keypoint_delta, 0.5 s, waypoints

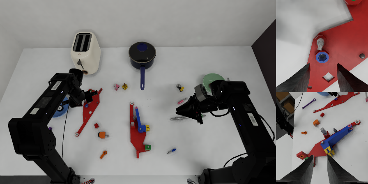R 163 618 215, -90 44 -6, 20 51 84, 19. L -288 764 308, 0 100 0, 94 0 34, 33. Camera 805, -1 90 44, 100 1 0

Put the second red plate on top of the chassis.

R500500500500502504499497496 L500524501504500502496500499
